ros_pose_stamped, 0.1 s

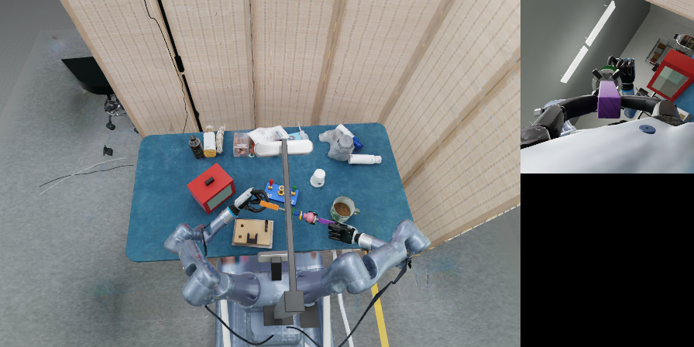R 264 -248 150, 34 80 49, 55 25 -79, 19, tips -1 96 114, -14 116 144, -20 78 90, -37 79 82, -54 81 72. L 319 19 268, -49 -83 27, 82 -34 46, 19, tips -1 97 118, 18 114 148, 19 79 82, 36 83 73, 54 83 67. Camera -119 46 1397, 46 -1 -89, -4 -100 -2
right_pose: {position: {x: 0.2643, y: -0.2478, z: 0.1502}, orientation: {x: -0.505, y: -0.006, z: -0.347, w: 0.790}}
right_gripper: {position: 0.0195}
right_thumb: {thumb_x: -0.0012, thumb_y: 0.0956, thumb_z: 0.1136}
right_index: {index_x: -0.0145, index_y: 0.1157, index_z: 0.1443}
right_middle: {middle_x: -0.0195, middle_y: 0.0779, middle_z: 0.0904}
right_ring: {ring_x: -0.0374, ring_y: 0.0794, ring_z: 0.0824}
right_little: {little_x: -0.0545, little_y: 0.0812, little_z: 0.0722}
left_pose: {position: {x: 0.3191, y: 0.0188, z: 0.2682}, orientation: {x: 0.584, y: 0.159, z: -0.573, w: 0.553}}
left_gripper: {position: 0.0190}
left_thumb: {thumb_x: -0.0012, thumb_y: 0.0966, thumb_z: 0.1179}
left_index: {index_x: 0.0184, index_y: 0.1139, index_z: 0.1477}
left_middle: {middle_x: 0.0188, middle_y: 0.0790, middle_z: 0.0823}
left_ring: {ring_x: 0.0358, ring_y: 0.0831, ring_z: 0.0733}
left_little: {little_x: 0.0543, little_y: 0.0834, little_z: 0.0671}

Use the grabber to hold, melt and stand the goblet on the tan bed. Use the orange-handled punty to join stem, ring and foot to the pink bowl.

right_pose: {position: {x: 0.2653, y: -0.2501, z: 0.1482}, orientation: {x: -0.509, y: -0.005, z: -0.348, w: 0.787}}
right_gripper: {position: 0.0000}
right_thumb: {thumb_x: -0.0012, thumb_y: 0.0956, thumb_z: 0.1138}
left_pose: {position: {x: 0.3201, y: 0.0281, z: 0.2731}, orientation: {x: 0.582, y: 0.158, z: -0.574, w: 0.554}}
left_gripper: {position: 0.0000}
left_index: {index_x: 0.0184, index_y: 0.1130, index_z: 0.1473}
left_little: {little_x: 0.0543, little_y: 0.0833, little_z: 0.0671}
